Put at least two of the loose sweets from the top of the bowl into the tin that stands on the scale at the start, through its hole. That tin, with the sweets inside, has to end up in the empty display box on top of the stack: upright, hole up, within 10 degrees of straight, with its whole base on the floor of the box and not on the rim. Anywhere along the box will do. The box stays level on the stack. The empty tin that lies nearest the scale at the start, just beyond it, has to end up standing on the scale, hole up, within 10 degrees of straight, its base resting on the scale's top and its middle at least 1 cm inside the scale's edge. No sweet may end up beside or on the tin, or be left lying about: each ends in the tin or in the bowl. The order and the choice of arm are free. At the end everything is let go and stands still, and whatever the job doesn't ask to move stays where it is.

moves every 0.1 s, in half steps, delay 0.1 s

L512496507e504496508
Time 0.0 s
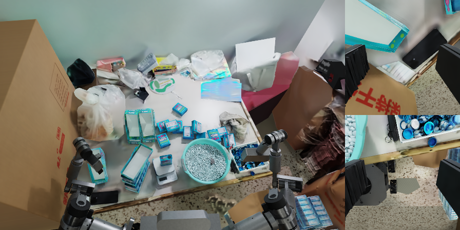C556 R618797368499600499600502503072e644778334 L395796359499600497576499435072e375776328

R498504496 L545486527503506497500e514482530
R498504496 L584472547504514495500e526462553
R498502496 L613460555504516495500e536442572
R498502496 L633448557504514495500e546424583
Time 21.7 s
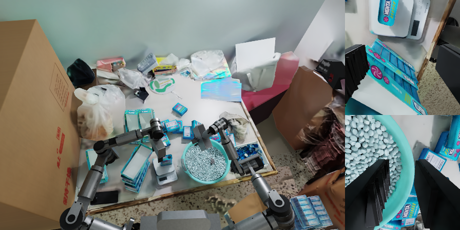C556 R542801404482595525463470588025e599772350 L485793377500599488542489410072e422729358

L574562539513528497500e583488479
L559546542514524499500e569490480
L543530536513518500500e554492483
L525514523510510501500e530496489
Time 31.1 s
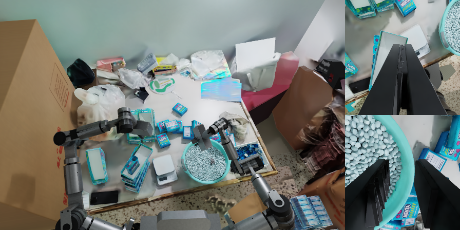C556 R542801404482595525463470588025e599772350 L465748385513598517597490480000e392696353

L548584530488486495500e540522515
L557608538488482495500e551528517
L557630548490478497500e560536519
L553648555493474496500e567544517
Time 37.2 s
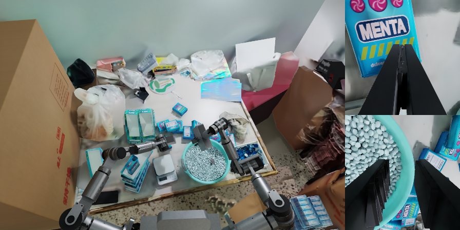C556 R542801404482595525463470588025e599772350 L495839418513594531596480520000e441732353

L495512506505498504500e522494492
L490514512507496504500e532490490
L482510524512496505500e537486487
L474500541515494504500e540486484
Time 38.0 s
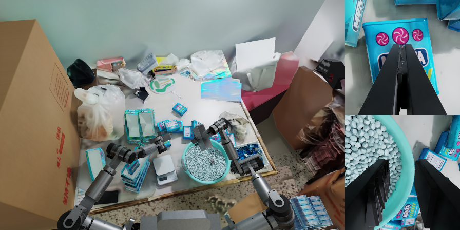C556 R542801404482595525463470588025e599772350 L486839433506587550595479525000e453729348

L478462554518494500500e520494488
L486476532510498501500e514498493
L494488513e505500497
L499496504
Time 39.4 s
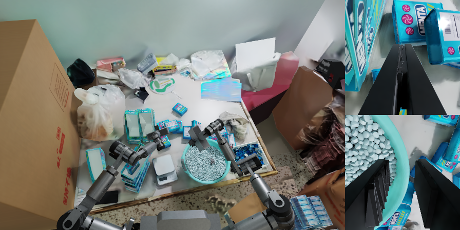C556 R536806406482595526446469578025e596773349 L483833441505582557594477525000e457728346

R438550505514452486500e469504490
R434554504517446483500e468504489
R433556502518444481500e466504487
R435558500520444480500e466504487
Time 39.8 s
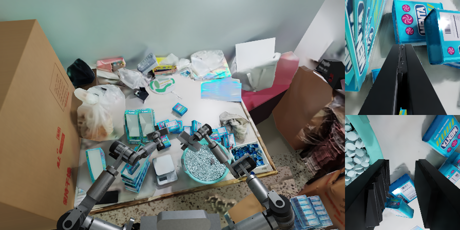C556 R520819407482593532415469542025e589774347 L483833441505582557594477525000e457728346

R438558500520442480500e468502486
R440554500521442478500e468502486
R447550498521446478500e469502484
R451546496520450480500e470502486
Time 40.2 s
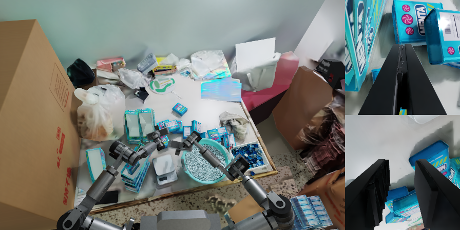C556 R508830408482590539402481497025e583774344 L483833441505582557594477525000e457728346

R459540497518456481500e476500488
R463534498517460483500e478500489
R471526497514468486500e482500490
R480518496510476488500e488500493
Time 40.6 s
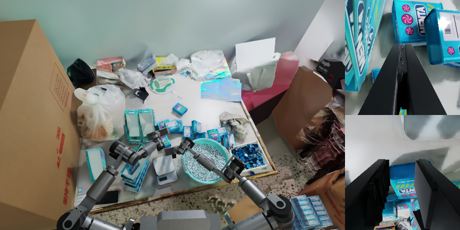C556 R501837408481587544405495469025e579774341 L483833441505582557594477525000e457728346

R488510498506486492500e491500495
R496504499e498500499
hold
hold
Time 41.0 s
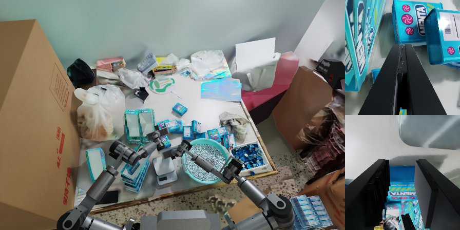C556 R498839407481586546408501461025e577774341 L483833441505582557594477525000e457728346

hold
hold
R498508506500500500495 L500512500
R495516512500500500495 L499524502
R495516512 L497526500
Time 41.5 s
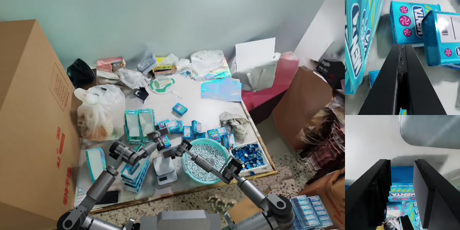C556 R498840409481586547408501461022e576774341 L483834442505581558594476525000e456729346

R494516510 L498524499
R495516509 L500524500
R495514509 L498524499
R496510507 L498518499
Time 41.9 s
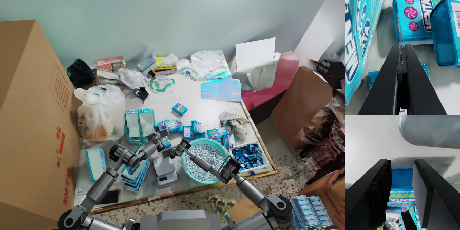C556 R497844411481586547408501461022e573772340 L483839442505581558594476525000e455736346

R495510506 L500516500
R498510506 L500516500
R498510506 L498516499
R498510506 L498516499
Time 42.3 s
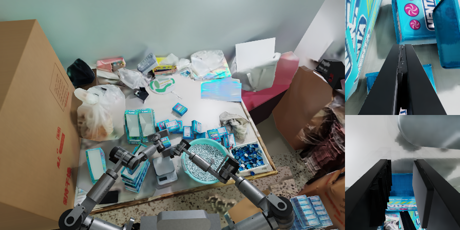C556 R497846412481586546408501461022e571771340 L483841443505581559594476524000e454740345

R496508502 L498516499
R497506503 L497516497e485518503
R497504503 L499512492e492502504
R500500500 L500500500500500500500
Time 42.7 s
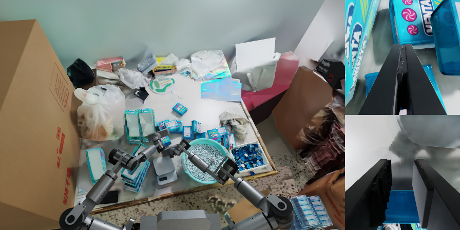C556 R496848414481586546408501461022e569770338 L483841444505580560594476523000e453743345

R500500500 L500500500500500500500
L496520492
L495506503
Le493504502
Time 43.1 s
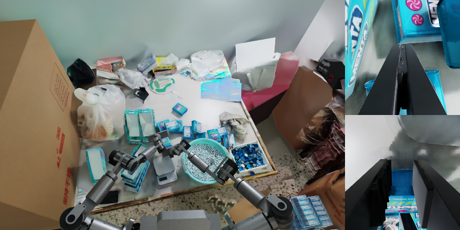C556 R496847414481586546408500461022e568770338 L483844443505581558594477524000e452745345

hold
hold
hold
hold
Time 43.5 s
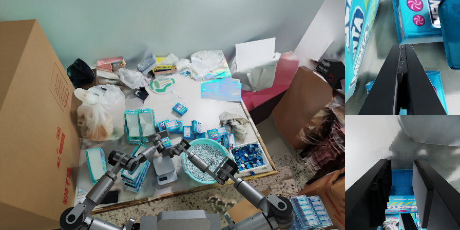C556 R496847414481586546408501461022e569771338 L483844443505581558594477524000e452744345

R506500492 L502500494
R512500486 L506502487498498499500
R509504489 L505500491
R504504495 L506498492
R501500496 L506500487
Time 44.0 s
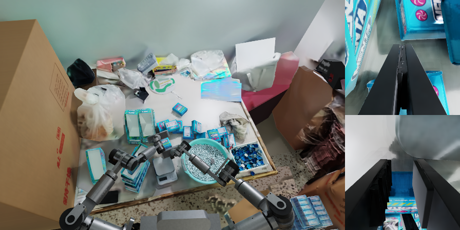C556 R497847412480586546408500460022e571773337 L483844441505582558594476526000e453742345

L505498491
L500500503
R499500502 L497504510
L495508509
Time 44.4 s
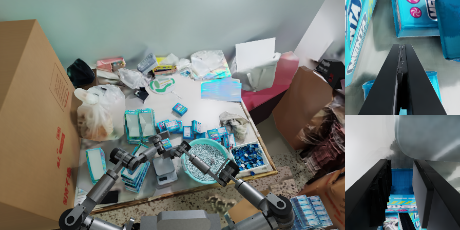C556 R497847411480586546408500460022e571773337 L484844441505581558594476525000e454742345

L493510505
Re506498508 L496506505
R499500504e504494511 L501504498e490508502
R499500510 L502502494
